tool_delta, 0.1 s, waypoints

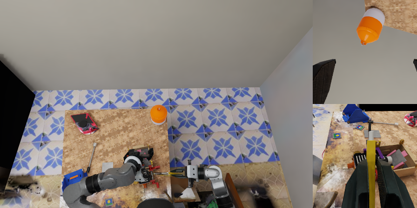R 87 955 138, -96 29 5, 3 -6 100, 8. L -45 894 220, 29 67 68, -93 36 4, 81. Camera 1146, 1 90 44, 100 -2 0

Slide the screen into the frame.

R517510505513493447492 L500500500500499501501
